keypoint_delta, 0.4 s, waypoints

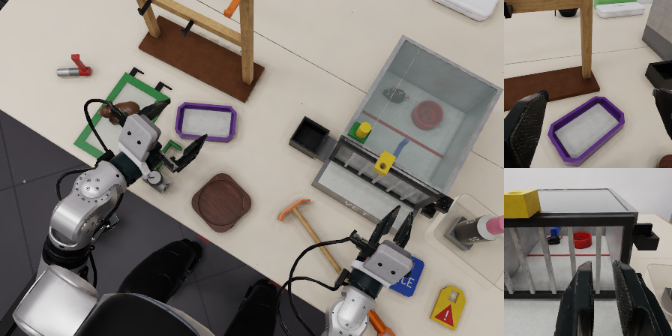R 231 718 99, 53 0 85, 85 0 -53, 16. L -112 721 251, 67 24 71, 73 -1 -68, 82. Camera 849, 0 97 24, 100 0 0

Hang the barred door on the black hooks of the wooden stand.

R499503500504502496496501501 L500500500500501500500501500
